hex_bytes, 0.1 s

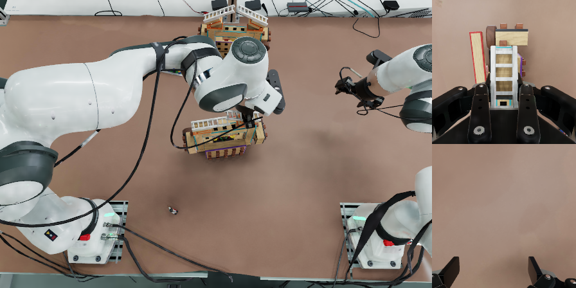R 473 842 463, -4 97 25, 85 17 -50, 88. L 94 776 358, 9 100 3, 14 2 -99, 32. Camera 1044, -1 95 33, 100 1 0

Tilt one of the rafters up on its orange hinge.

80080080080080080000080A8017FA8047E07FEFED
